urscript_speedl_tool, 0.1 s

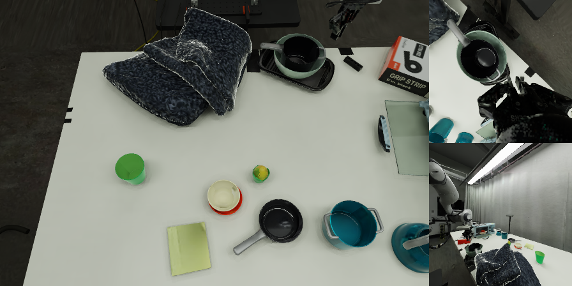R 375 688 728, -3 100 -2, 75 4 66, 17. Camera 821, -1 89 45, 100 1 0

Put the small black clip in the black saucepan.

speedl(in_tool([-0.127, 0.118, 0.023, -0.09, -0.02, -0.01]), a=5)
rq_move(205)
